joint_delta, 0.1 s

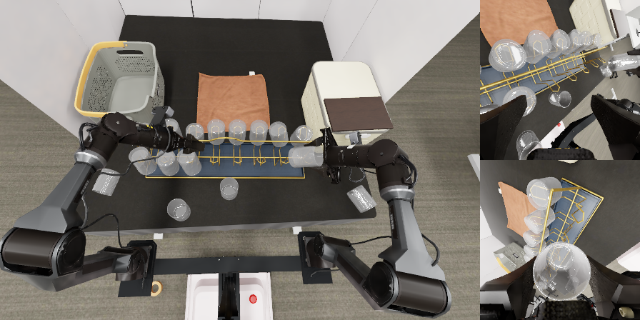R joints -12 68 -56 31 66 46, 267 -266 252, 40 40 -82, -82 -25 -52, 67. L joints -8 87 -69 -44 63 27, 312 113 259, 18 -66 -73, -41 -73 55, 97. Camera 0 0 850, 40 -6 -92, -5 -100 4

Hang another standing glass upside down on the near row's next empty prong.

R528513493597486465489 L522506507452518463501
